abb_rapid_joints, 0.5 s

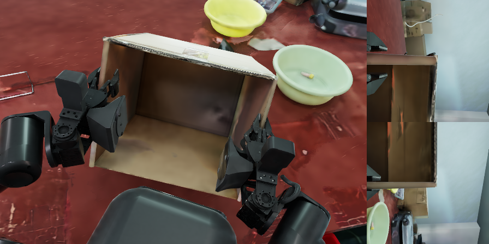R joints -25 -42 31 -144 -63 30 -64, 486 -119 394, 99 8 7, 9 -99 -7, 5. L joints -14 54 2 -148 84 40 64, 477 259 424, 100 9 2, 9 -100 -1, 30. Camera -14 -24 910, 64 11 -76, 27 -96 9
T_ROB_R: MoveAbsJ [-25.2,-41.7,30.7,-143.9,-63.0,29.5,-64.0], vmax, fine, tool0;
T_ROB_R: g_MoveTo 5.4;
T_ROB_L: MoveAbsJ [-14.1,53.9,1.8,-147.8,83.7,39.7,64.3], vmax, fine, tool0;
T_ROB_L: g_MoveTo 30.3;

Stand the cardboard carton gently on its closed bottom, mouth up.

T_ROB_R: g_MoveTo 0.0;
T_ROB_L: MoveAbsJ [-8.4,53.7,3.6,-149.9,79.3,37.9,62.0], vmax, fine, tool0;
T_ROB_L: g_MoveTo 30.9;
